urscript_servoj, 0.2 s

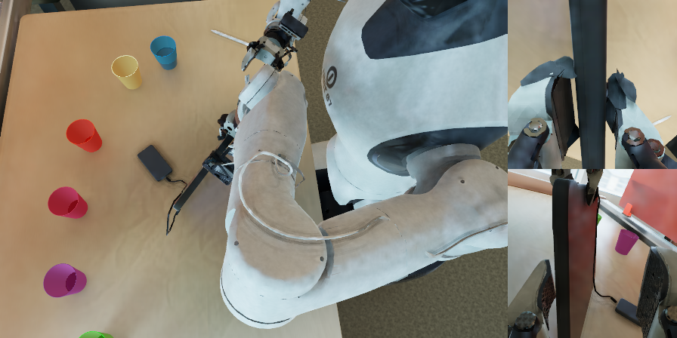R joints -69 -4 10 -108 -64 12 -73, 231 -206 236, 43 86 27, 78 -50 37, 56. L joints -26 -75 21 -122 -153 13 62, 317 -25 238, 37 -15 -92, 71 -59 39, 17. Camera 291 335 993, -3 -35 -94, -100 10 0
servoj([-1.2035, -0.0694, 0.1815, -1.8843, -1.1179, 0.2164, -1.2739]) # right
rq_move(136) # right
servoj([-0.4593, -1.3108, 0.3614, -2.1234, -2.6684, 0.2352, 1.0880]) # left
rq_move(219) # left

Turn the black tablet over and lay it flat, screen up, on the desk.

servoj([-1.2038, -0.0620, 0.1813, -1.8751, -1.1142, 0.2148, -1.2881]) # right
servoj([-0.4624, -1.3049, 0.3637, -2.1233, -2.6529, 0.2628, 1.0677]) # left
rq_move(255) # left
